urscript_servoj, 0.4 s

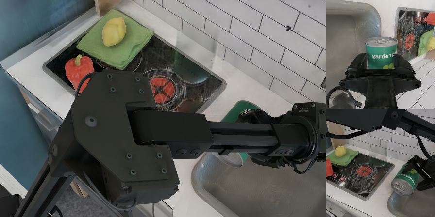R joints -36 28 0 31 86 -46, 312 -132 57, 5 63 -78, 1 78 63, 51. Camera 23 -205 578, 41 33 -85, 63 -78 0
servoj([-0.6269, 0.4922, -0.0019, 0.5481, 1.4997, -0.7943])
rq_move(0)

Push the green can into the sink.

servoj([-0.6709, 0.5990, 0.0089, 0.5388, 1.4133, -0.8573])
rq_move(1)
